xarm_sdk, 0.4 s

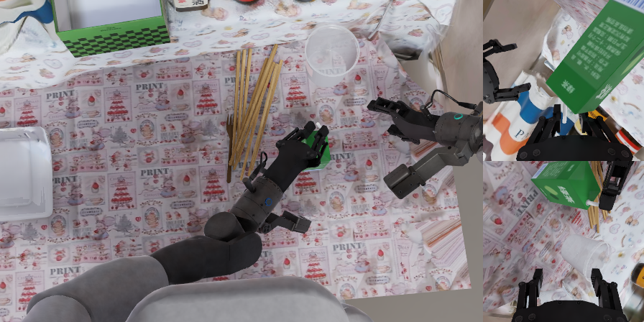R 392 -296 151, 42 49 -76, 51 57 65, 63. L 387 -176 134, 71 -68 -17, 49 65 -58, 23. Camera 85 -10 1309, 21 -2 -98, -10 -99 0
right.set_servo_cartesian([391.9, -296.2, 151.0, 139.8, -0.3, 138.8])
right.set_gripper_position(741)
left.set_servo_cartesian([387.0, -176.2, 134.0, -106.2, 52.8, -146.7])
left.set_gripper_position(275)

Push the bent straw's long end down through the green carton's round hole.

right.set_servo_cartesian([391.8, -296.2, 150.9, 139.8, -0.3, 138.8])
right.set_gripper_position(744)
left.set_servo_cartesian([379.2, -171.2, 140.4, -105.8, 52.9, -146.6])
left.set_gripper_position(280)
